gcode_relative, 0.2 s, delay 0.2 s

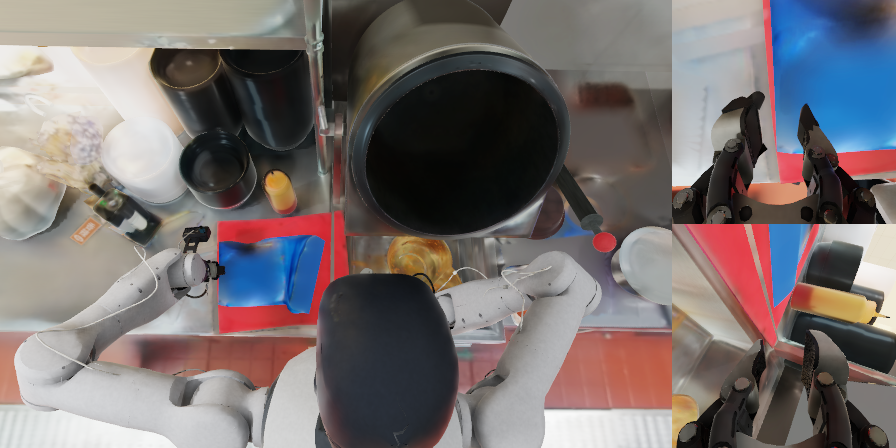R 324 -26 78, 41 84 -35, 2 37 93, 32. L 342 394 55, 23 -7 -97, 8 -99 9, 28. Camera 74 49 1256, 33 0 -94, 2 -100 1

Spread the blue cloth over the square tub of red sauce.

T1 G91 G1 X4.9 Y19.2 Z1.9 A-2.9 B0.3 C0.6 S31.2
T2 G91 G1 X0.0 Y0.0 Z0.0 A0.0 B0.0 C0.0 S27.7
